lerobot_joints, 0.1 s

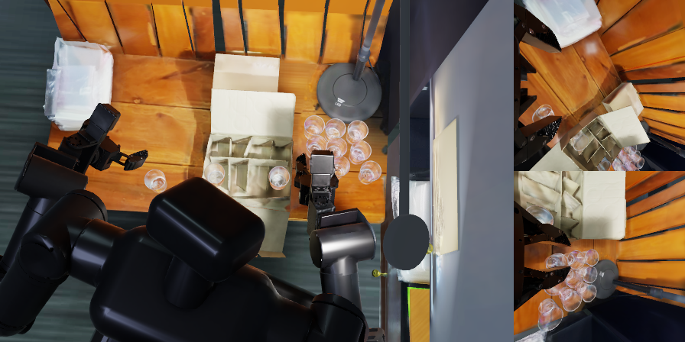R joints 8 -21 21 -127 -28 60 -17, 402 -93 110, 66 26 -71, 36 -93 0, 15. L joints 39 19 24 -151 5 72 -32, 271 327 161, 55 -16 -82, -28 -96 0, 82. Camera 14 -108 1620, 20 8 -98, 39 -92 0
{"right_j1.pos": 8.0, "right_j2.pos": -20.8, "right_j3.pos": 20.9, "right_j4.pos": -126.8, "right_j5.pos": -28.0, "right_j6.pos": 59.8, "right_j7.pos": -17.4, "right_grip.pos": 18, "left_j1.pos": 38.9, "left_j2.pos": 19.0, "left_j3.pos": 24.5, "left_j4.pos": -150.9, "left_j5.pos": 5.2, "left_j6.pos": 71.6, "left_j7.pos": -32.1, "left_grip.pos": 100}

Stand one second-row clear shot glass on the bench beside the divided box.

{"right_j1.pos": 9.5, "right_j2.pos": -21.5, "right_j3.pos": 19.2, "right_j4.pos": -127.4, "right_j5.pos": -28.1, "right_j6.pos": 58.7, "right_j7.pos": -17.4, "right_grip.pos": 18, "left_j1.pos": 38.9, "left_j2.pos": 19.0, "left_j3.pos": 24.5, "left_j4.pos": -150.9, "left_j5.pos": 5.2, "left_j6.pos": 71.6, "left_j7.pos": -32.1, "left_grip.pos": 100}
